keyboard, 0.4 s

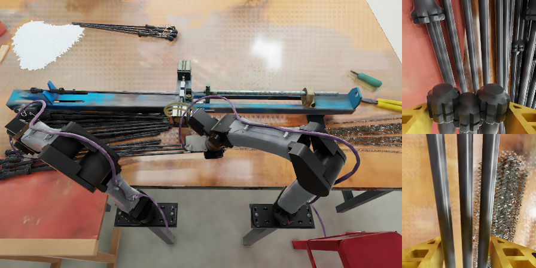R 33 786 397, -10 95 30, -5 -31 95, 34. L -467 777 366, -9 96 28, -6 -28 96, 54. Camera 854, 0 87 50, 100 0 0

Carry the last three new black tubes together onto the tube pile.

R> a45 f3 w5 i1 q1 x1 L> a44 f3 i2 q1 x40
